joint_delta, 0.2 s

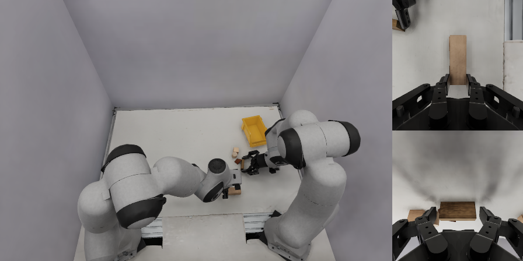R joints -17 17 -30 -155 96 129 -30, 358 -251 23, 15 69 -71, -98 21 0, 73. L joints -21 17 8 -139 -27 168 0, 201 -123 68, 2 -22 -97, -100 0 -2, 28. Camera -151 49 1168, 55 -2 -84, -3 -100 1

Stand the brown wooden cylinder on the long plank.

R499503502502502501501499 L513518485512481508510472
